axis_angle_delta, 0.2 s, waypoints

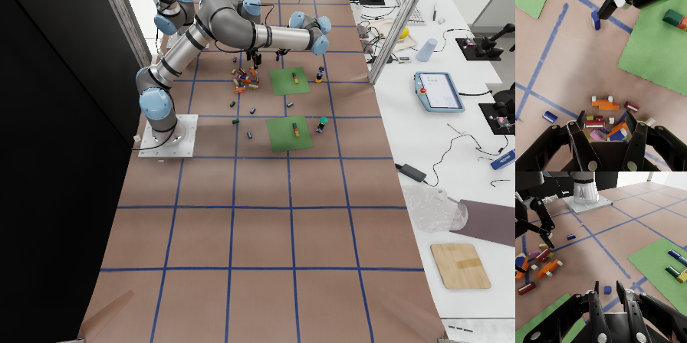R 530 160 67, -60 37 -70, 52 85 0, 36. L 382 62 61, -1 0 -100, 50 -87 -1, 75. Camera 416 -1107 1033, 0 47 -88, 100 1 0

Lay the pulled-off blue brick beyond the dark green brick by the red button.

right position: 0.0 0.1 0.1; rotation: 0.81 -0.58 0.00 0.1; gripper: 3.6
left position: 0.1 0.0 0.1; rotation: -0.50 -0.87 0.01 0.2; gripper: 7.5
